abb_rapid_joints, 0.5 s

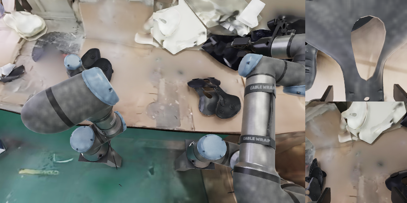R joints -103 -60 -114 -63 130 5, 374 -354 444, 55 52 -65, 8 -81 -58, 88. L joints -53 -82 -144 -22 100 121, 378 479 93, 20 36 -91, -96 -9 -25, 88. Camera -172 -22 959, 46 1 -89, 6 -100 2
T_ROB_R: MoveAbsJ [-103.2,-60.4,-114.4,-63.0,129.5,4.6], vmax, fine, tool0;
T_ROB_R: g_MoveTo 87.6;
T_ROB_L: MoveAbsJ [-52.8,-82.0,-144.0,-21.6,99.7,120.9], vmax, fine, tool0;
T_ROB_L: g_MoveTo 87.6;

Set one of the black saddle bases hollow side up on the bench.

T_ROB_R: MoveAbsJ [-114.4,-66.1,-123.2,-47.7,154.3,-1.3], vmax, fine, tool0;
T_ROB_L: MoveAbsJ [-52.2,-82.8,-144.0,-21.0,99.1,121.3], vmax, fine, tool0;
T_ROB_L: g_MoveTo 47.2;
